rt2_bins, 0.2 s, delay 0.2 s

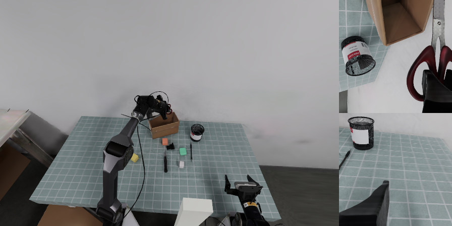R 178 -289 143, 95 0 -32, 4 -99 10, 100. L 513 84 255, 53 -44 -72, 85 32 42, 16. Camera -129 48 896, 69 3 -72, 6 -100 3

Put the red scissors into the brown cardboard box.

0 128 128 128 128 128 128 0 135 129 100 132 139 127 255
